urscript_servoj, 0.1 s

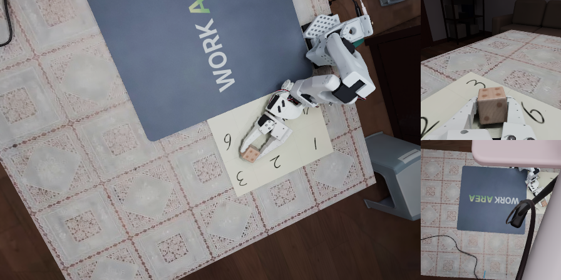R joints -36 39 51 -79 -89, 235 155 25, 81 55 -21, 56 -83 1, 29. Camera 398 -40 622, -15 21 -97, -90 38 22
servoj([-0.6291, 0.6759, 0.8918, -1.3818, -1.5452])
rq_move(191)

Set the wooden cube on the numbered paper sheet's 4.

servoj([-0.6310, 0.7061, 0.8831, -1.3931, -1.5526])
rq_move(134)
